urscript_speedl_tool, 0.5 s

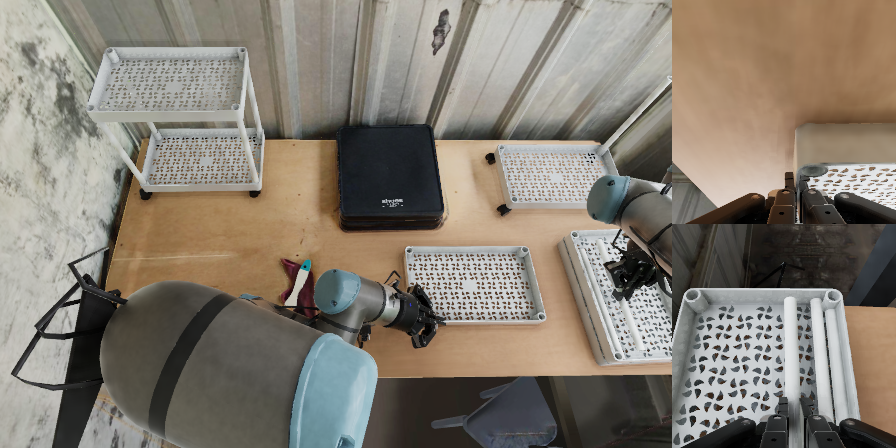R 618 818 273, 2 91 -41, -100 0 -5, 12. L 235 865 223, 74 67 1, -1 0 100, 4. Camera 891, 2 88 47, 100 -2 0

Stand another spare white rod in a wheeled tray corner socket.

speedl(in_tool([-0.175, 0.045, -0.198, -0.39, -0.84, 0.17]), a=5) # right
rq_move(255) # right
speedl(in_tool([0.000, 0.000, 0.000, 0.00, 0.00, 0.00]), a=5) # left
rq_move(255) # left
